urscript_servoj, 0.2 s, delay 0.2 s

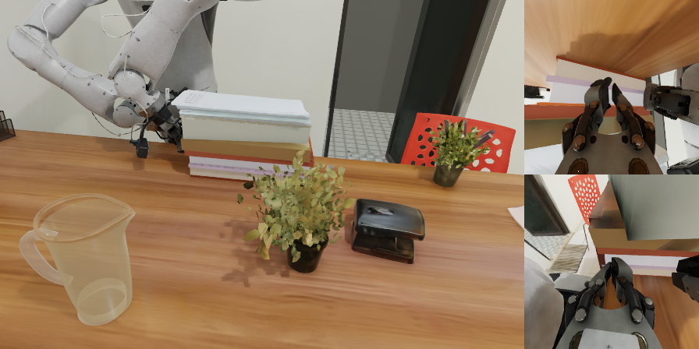R joints -35 -62 -31 -97 -53 4 -19, 121 134 50, -9 97 -23, 100 10 0, 0. L joints -12 -97 50 -89 -31 22 -69, 228 123 52, -25 51 -82, -86 -51 -6, 0. Camera 1110 466 498, -86 -12 -50, -16 99 4
servoj([-0.6072, -1.0893, -0.5474, -1.6937, -0.9244, 0.0644, -0.3371]) # right
rq_move(255) # right
servoj([-0.2153, -1.6982, 0.8670, -1.5587, -0.5354, 0.3869, -1.1989]) # left
rq_move(255) # left

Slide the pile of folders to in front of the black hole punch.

servoj([-0.6140, -1.1238, -0.5299, -1.6823, -0.9080, 0.0739, -0.3145]) # right
servoj([-0.2258, -1.6695, 0.8940, -1.5860, -0.5237, 0.3856, -1.1897]) # left
